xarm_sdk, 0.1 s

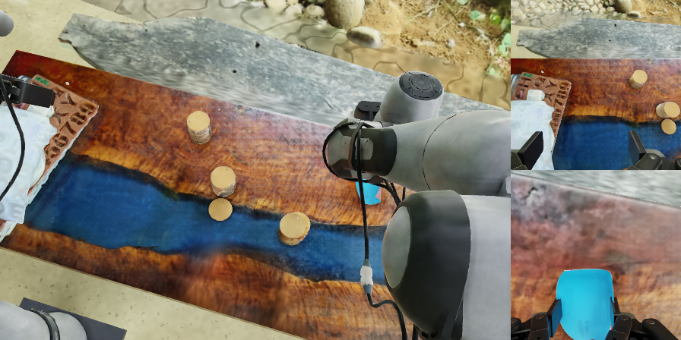R 533 -231 28, -1 0 -100, 20 -98 -1, 55. L 348 351 385, 46 -3 -89, -1 -100 3, 90. Camera 59 -101 978, 40 12 -91, 28 -96 0
right.set_servo_cartesian([532.8, -231.4, 28.3, -179.7, 0.6, 11.6])
right.set_gripper_position(520)
left.set_servo_cartesian([348.1, 351.0, 385.1, 178.3, -27.1, 0.4])
left.set_gripper_position(850)

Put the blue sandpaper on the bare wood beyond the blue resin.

right.set_servo_cartesian([537.5, -233.4, 26.1, -180.2, 0.4, 11.7])
right.set_gripper_position(336)
